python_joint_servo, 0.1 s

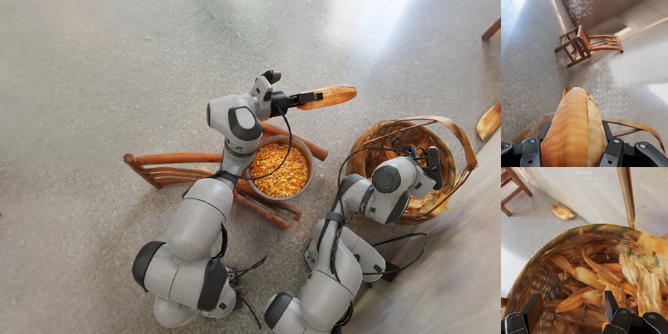R joints -52 -72 10 -169 -16 135 62, 215 -538 416, 17 -68 -71, -95 8 -30, 70. L joints -48 -7 15 -116 -85 131 36, 476 -235 531, 8 -96 -25, -37 -26 89, 55. Camera 49 72 1412, 27 -6 -96, -22 -98 0
right.servo_j([-0.911, -1.264, 0.172, -2.942, -0.274, 2.360, 1.086])
right.gripper.move(0.070)
left.servo_j([-0.838, -0.115, 0.255, -2.028, -1.489, 2.283, 0.627])
left.gripper.move(0.055)

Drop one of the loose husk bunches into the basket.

right.servo_j([-0.902, -1.269, 0.177, -2.932, -0.265, 2.336, 1.088])
right.gripper.move(0.071)
left.servo_j([-0.838, -0.117, 0.254, -2.031, -1.489, 2.288, 0.646])
left.gripper.move(0.015)
